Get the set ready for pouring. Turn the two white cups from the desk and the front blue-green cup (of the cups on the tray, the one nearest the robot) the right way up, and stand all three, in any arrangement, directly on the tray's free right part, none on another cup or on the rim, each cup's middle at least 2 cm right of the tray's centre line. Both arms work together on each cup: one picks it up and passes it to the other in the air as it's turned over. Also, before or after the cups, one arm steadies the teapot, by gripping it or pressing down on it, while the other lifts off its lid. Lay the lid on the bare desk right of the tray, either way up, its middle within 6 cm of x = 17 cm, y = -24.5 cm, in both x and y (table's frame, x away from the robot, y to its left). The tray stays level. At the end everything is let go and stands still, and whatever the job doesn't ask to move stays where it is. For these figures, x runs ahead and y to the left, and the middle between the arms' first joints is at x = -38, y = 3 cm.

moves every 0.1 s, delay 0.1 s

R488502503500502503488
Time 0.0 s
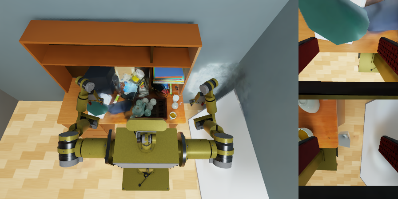C563 R609793383498600502600502502084e620764339 L396794384502600500600498503085e385765340

R475503505499505506488
R455505503496509510493
R438507502494513514500e468504502
R431507500491515516500e467503500
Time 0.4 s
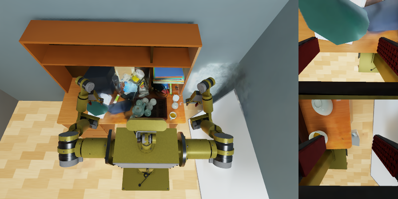C563 R590796385484599498598515487071e611765339 L396794384502600500600498503084e385765340

R431506498489516516500
R429506499487516515500
R428506499486517515500
R428505500483518515500e478500497
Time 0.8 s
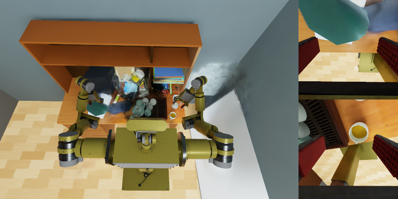C563 R560799385460591487585531458071e596766339 L396794384502600500600498503084e385765340

R428505499481518514500e486499498
R432506500479519512500
R431506500478519512500
R441513495483513508500
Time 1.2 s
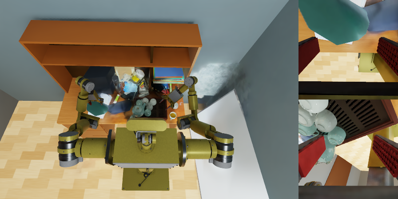C563 R529802386438575476561526425071e588766337 L396794384502600500600498503084e385765340

R451519492489508505500e497509491
R468518492495504503500e509512492
R486517492
R492507496
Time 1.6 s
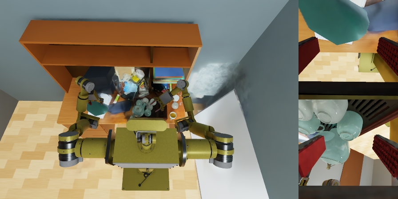C563 R515810383433570474554522419071e585767335 L396794384502600500600498503084e385765340

R498501499e504501500
Re504501501
hold
R499498501
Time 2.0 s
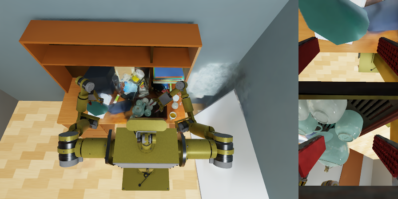C563 R514810382433569473555522419071e585768334 L396794384502600500600498503084e385765340

R499498501
hold
hold
R496500503501499501500
R492500506502498501500
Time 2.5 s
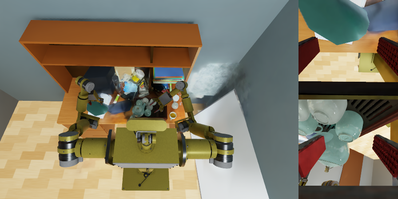C563 R514810383433569474555522419071e586768334 L396794384502600500600498503084e385765340

R490507499500499501500
R489515492497500501500e516505500
R485520490e518506500
R483523490
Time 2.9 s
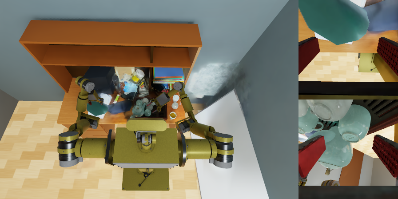C563 R507817381432568473555522419071e588769335 L396794384502600500600498503084e385765340

R485517492
R489511494e509502502
R494505497e512500504
R502503499
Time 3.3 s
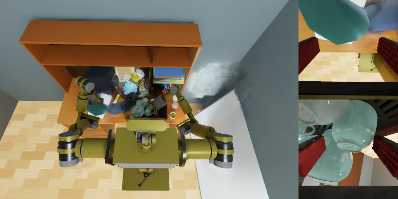C563 R503820379432568472555522420071e590770334 L396794384502600500600498503084e385765340

hold
hold
hold
R500500500500500500480
R501500500500500500480
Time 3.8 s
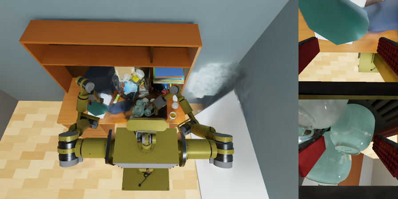C563 R503820379432568472555522419066e592770334 L396794384502600500600498503084e385765339

R501500500500500500486e513498506 L513503502501505496500
Re517497508 L525506503502511492500
R507497500 L544508503504519486500e499508491
R508492500501501500500 L560509505506525481500e501511488
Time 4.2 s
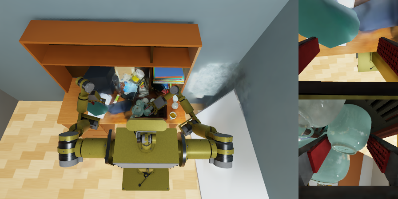C563 R504820379432568472555522420056e596770335 L409797386515599502598485485084e387767337

R513487493500500500506 L565506503508525479500
R519482484e529504498 L569503502510524478500
R520478487487512502500e533508492 L570500500511522477500
R522477491475523503500 L569497498511519476500
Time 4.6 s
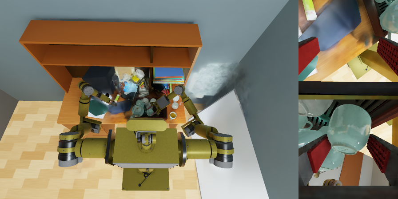C563 R512811375428563473543510410056e602774331 L442797387553585505571459442084e391775329

R515482499470527504500 L569493498512516476500
R508488506466529505500 L570491497513514475500
R506489507464528506500 L568489497513510474500
R506489508463527506500 L566486497513507474500
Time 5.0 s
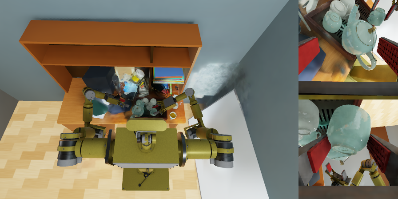C563 R517806378415547479506468405057e605778323 L470793387579561507543453423084e400781319

R505488509463525507500 L563484497513503475500
R505487510462524508500 L559483498512499476500
R506487511461523508500 L555484502511496477500e518512459
R506487511461522509500e505509478 L551484505510493479500e513509460
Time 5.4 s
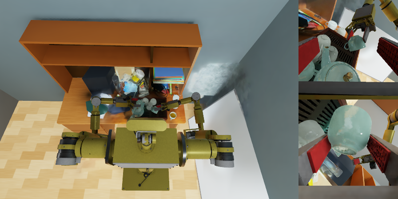C563 R520803382405529492480419444057e603783314 L496784389596524517526457413084e413787304

R506486511461521510500e505509477 L547495505506494487500
R507487510460519511500 L547501507502497493500
R506486511460518513500 L535500507501499497500e502500504
R504485511461517514500 L523501504e487502508
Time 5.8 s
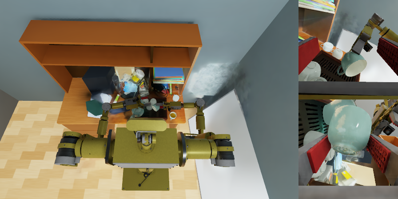C563 R524798387402513511488401510057e600787303 L515783391597510523525459412084e419788296

R505485511460516516500e498506474 L511504501
R506484512461515517500e501506472 L503501499
R507486510463513518500 Le479502505
R508485510464513519500 Le472502507
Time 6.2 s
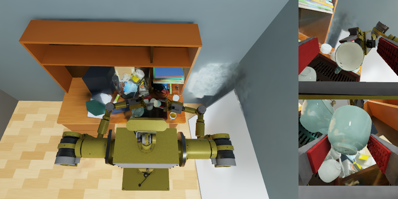C563 R527795392405502531520427566057e596789291 L518783392597510524526459412084e415788298

R506487507474510515500e505503477 L499503499
R504487505484506511500e517504483
R500491501492501506500 Le484500504
R497492500 Le482501505
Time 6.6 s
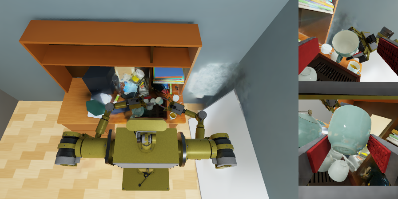C563 R531793395410499543538454580057e595790284 L517783392597510524526459412084e410789300

R497491501
R497491501
R496491500
R497491501
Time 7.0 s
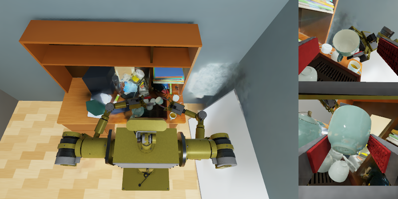C563 R530792395409498542538454580057e595790284 L517784392597510523525460412084e407789301

R498495501
R498497500
R499498500
hold
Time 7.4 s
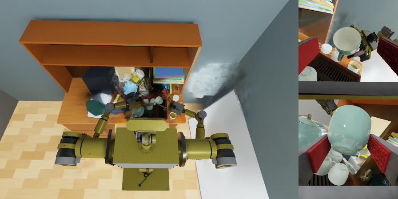C563 R530791395409497542538454580057e596790284 L517784392597510523525460412084e407789301

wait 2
L508503502
L516507503499500500500
L524507505
L530505507e502496516
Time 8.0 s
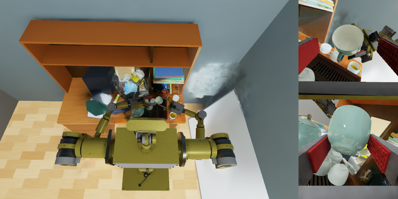C563 R530791395409497542538454580057e596790284 L523786393597511523526458413084e409788303

L525503505e493496517
L516503502
L508501502
L502500500
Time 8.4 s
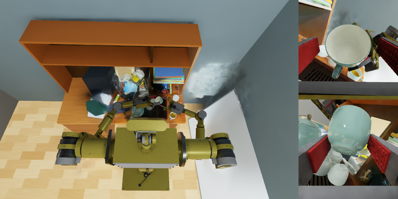C563 R530791395409497542538454580057e596790284 L531787395597510523525458413084e410787308

hold
hold
L501499501500499500469
L501499501500500500469
L501499499500500500477e491499505
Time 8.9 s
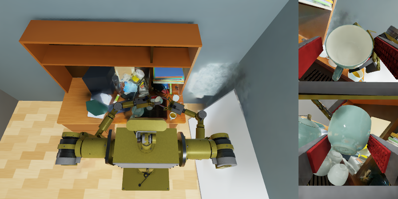C563 R530791395409497542538454580057e596790284 L532787395597510524526458413059e410787308

L500499500500500500495e491500504
L500502499500501500494
L500500500500500500494
L500500500500500500504
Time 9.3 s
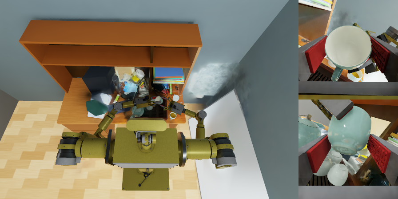C563 R530791395409497542538454580057e596790284 L532787395597511524526458413059e408787309

hold
hold
hold
R501500500500500500523
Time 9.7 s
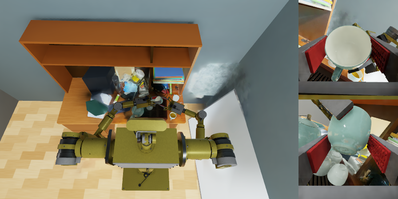C563 R530791395409497542538454580057e597790284 L532787395597510523526458413059e408787309

R501500499500500500523
R509500496500500500518e520502493
R518501493500500500505e528502490 Le487498507
R528504486501499498500 L505501500502503502500e485493521
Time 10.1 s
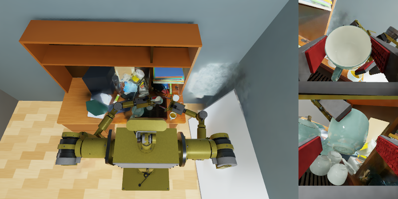C563 R533791393409497542538454580079e603790284 L532786395597510524525458413059e407785312

R535503483502498497500 L508504500504507505500
R528508491513488487500 L510507508506511511500
R518511498525479478500 L509512515508514516500
R519509505527477475500 L510512521512515521500
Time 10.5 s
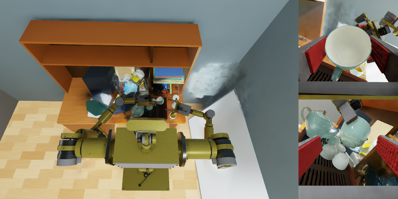C563 R544794388404507525514433573079e617787292 L536791397597524509516469406059e407776328

R522508509527477475500 L512514522514515526500
R522509510528477474500 L512518524516511530500e523435559
R521509509527477474500 L511523526518508532500e533435545
R522510508526476474500 L505531517511504519500
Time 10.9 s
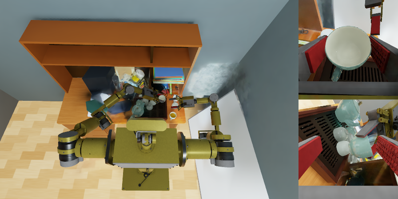C563 R553799391409541500462414535079e632776316 L541801406577563502505497400059e415757349

R523511509526476473500 L502534507504500505500
R523511509525477472500 L498534502
R522510509525477472500 L499525502
R522511510524476471500 L498513503
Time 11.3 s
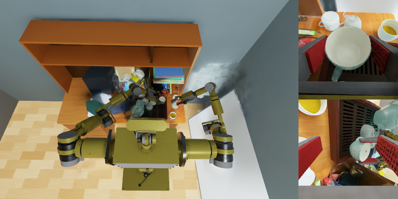C563 R564805395436577494425436483079e638763331 L542814407574567503504500400059e421752351

R523511510522476470500 L498503503
R521509511521477470500e492487519 L498501503
R519508511520478471500e489492514 L498501503
R510517509514485480500 L498501503
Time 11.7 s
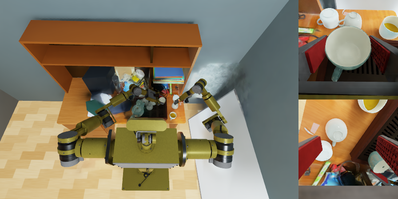C563 R575810400478597508420487441079e637758339 L542815407574567503504500400059e422752351

R502526508509491489500 L499501503
R500525504504495495500 L499500502e497495504
R499520501 Le497495504
R499510501 L499501502
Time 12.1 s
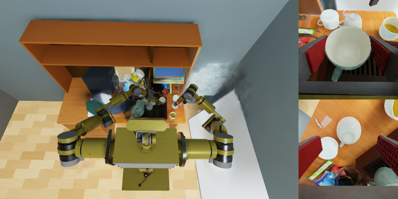C563 R575819403487598515425500434079e635759339 L542815407574567504505500400059e421752351

R500503499
hold
hold
hold
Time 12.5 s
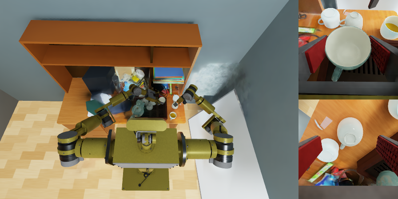C563 R575820402487598514425500434079e635759338 L542815407574567504505500400059e421751352

hold
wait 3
R498511501500499501500 L499505499
R495522503500497502500 L499511499499501500500
R495529503 L499513500
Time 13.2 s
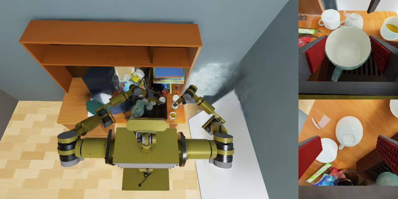C563 R574826404485598514427499432079e634761337 L541818407574567503504500400059e422751351

R496532504 L500512500
R497526502 L500507500
R498517501
R498508500
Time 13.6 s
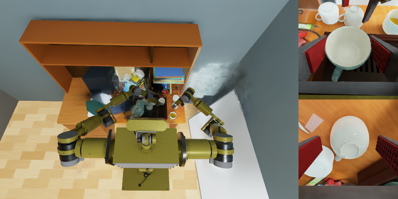C563 R573835405485598514427498432079e633764335 L541820408574567503504500400059e423751351

R499502499e496504498
hold
hold
hold
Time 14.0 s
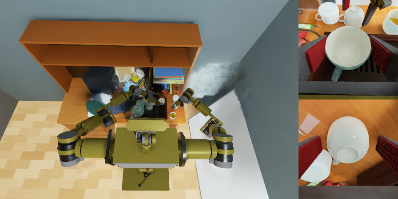C563 R572836404485598514427498432079e632765335 L541820408574567503504500400059e423751351

hold
R500500501500500500474 L500499500500500500516
R500500500500500500474 L500499500500500500516
R500499500500500500482 L499489500500500499513
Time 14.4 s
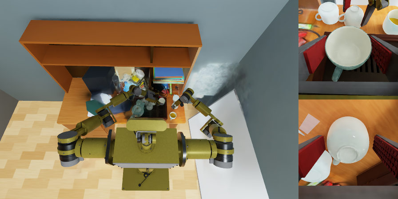C563 R572836404485598514427498432059e632765335 L541820408574567503504500400071e422751351

R500500500500500500494 L497479500
R496493493500500500494 L495470500499499500500
R492487485500500500494 L494465499498497500500
R488481481500500501504 L491469496490486495500
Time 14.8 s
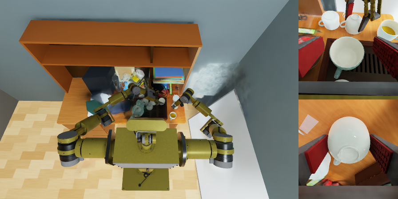C563 R570833401485598514427498432059e632765335 L540808407575566503507497400074e416753351

R485477477 L487477492481475491500
R485462485496497509500 L483483490477471488500
R486449494492495516500 L482481490475469485500e479548458
R487439503493495520500e501488510 L480482490473470483500e488549450
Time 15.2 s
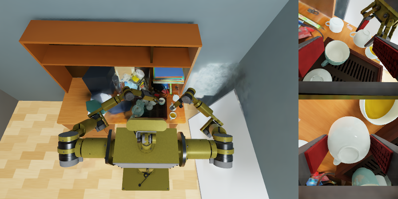C563 R563818394472596506431484430059e633763335 L533798404582556516544459420074e406766341

R482435505495494523500e499490508 L482481489471471480500
R477434506497496528500 L482482489470473478500
R477434506499497531500 L482482489471475477500
R475439509501501537500 L481482490470477475500
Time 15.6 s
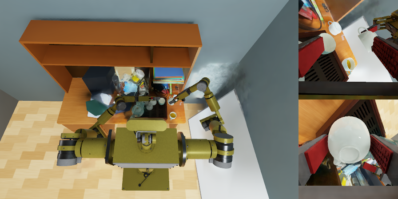C563 R553789395435576497450455426059e632763335 L525789399587538531547417471074e405783317

R472444512503506542500 L482482490470478473500
R472468511505511539500e470549451 L483481490469481471500e506514446
R471489510506515536500e453555439 L484480488469484469500e501509452
R478506508505519530500 L504491498479491480500
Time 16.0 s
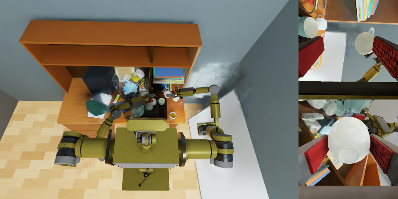C563 R540772401404525515472439426059e623776318 L517780396588517544506403525074e411790296

R486518509503522524500 L525499508488496488500
R494520505501517516500 L525498510495498494500e506498513
R500517502500512509500 L519500509e494498520
R501509501500506504500 L510501503
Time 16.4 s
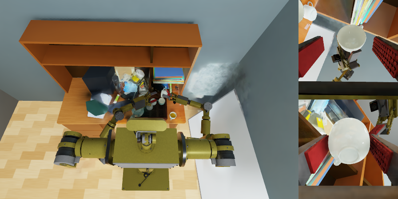C563 R537779405409500541469435431059e606788297 L527779399588512546495407535074e415790293

R500502499 L502500500
hold
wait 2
L507499504499500500509
L513499508499500500509
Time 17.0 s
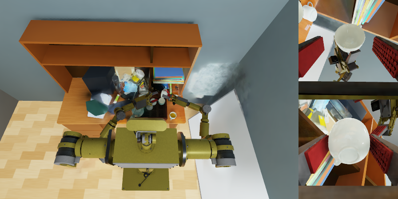C563 R537780405409499542470434431059e604789294 L529779400588513546495407536075e414789297

L521500511500500500507e501496521
L527502513e500494527
L522503510
L516501508
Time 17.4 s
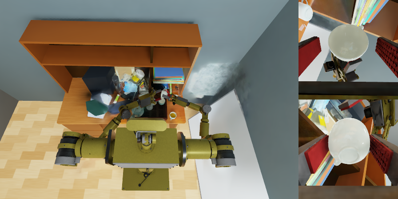C563 R537779405409499542470434431059e604789294 L538780405588513546495407536081e417788304

L508501504
L502500501e494499507
Le493500506
hold
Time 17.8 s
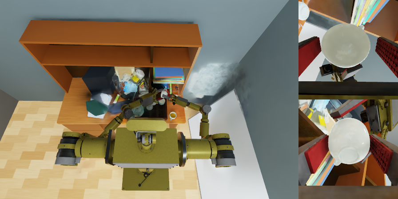C563 R537779405409499542470434431059e604789294 L540780406588513546495407536081e418787306

hold
hold
L500501500500500500475
L500502500500500500475
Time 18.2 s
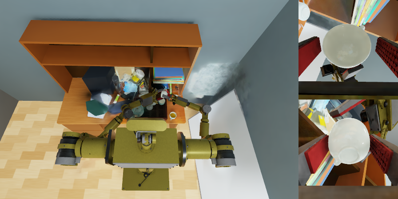C563 R537779405409499542470434431059e604789294 L540780406588513546495407536075e417787307

L500501500500500500481e491499507
L500500500500500500494e491499507
L500501500500501500494
L500500500500500500494
